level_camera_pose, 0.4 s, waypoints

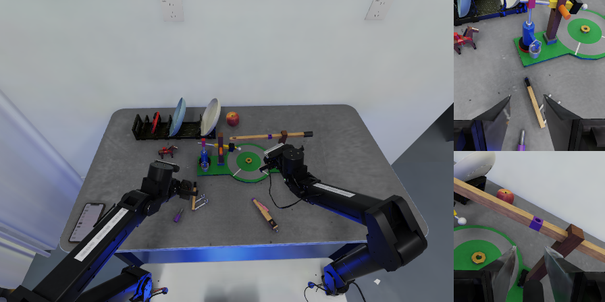R 189 659 552, -16 32 93, 88 -38 29, 33. L -153 667 400, 20 71 67, 96 -1 -27, 37. Camera 832, 1 78 63, 100 -1 0
R547665388484532593588462529033 L462667350520571567596499473037

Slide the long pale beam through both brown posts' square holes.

R540666386479520596559425529032 L462667350520571567596499473038
